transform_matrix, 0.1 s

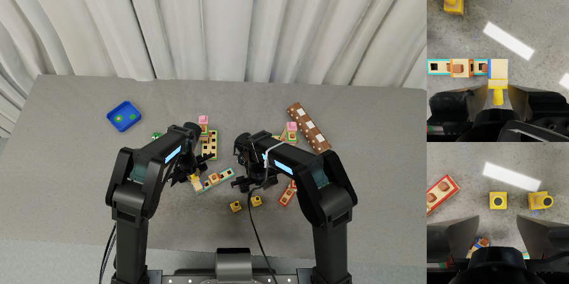R 283 -100 71, -26 -7 -96, -25 97 0, 53. L 333 113 67, -16 -11 -98, -47 88 -2, 31. Camera 55 30 936, 43 1 -90, -1 -100 -2
right matrix: -0.934 -0.249 -0.257 0.283 -0.239 0.969 -0.069 -0.100 0.266 -0.003 -0.964 0.071; gripper: 0.053
left matrix: -0.869 -0.468 -0.163 0.333 -0.456 0.884 -0.106 0.113 0.193 -0.018 -0.981 0.067; gripper: 0.031

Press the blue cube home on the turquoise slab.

right matrix: -0.934 -0.247 -0.257 0.283 -0.237 0.969 -0.069 -0.101 0.266 -0.003 -0.964 0.071
left matrix: -0.865 -0.474 -0.164 0.333 -0.462 0.880 -0.106 0.113 0.194 -0.016 -0.981 0.064; gripper: 0.002
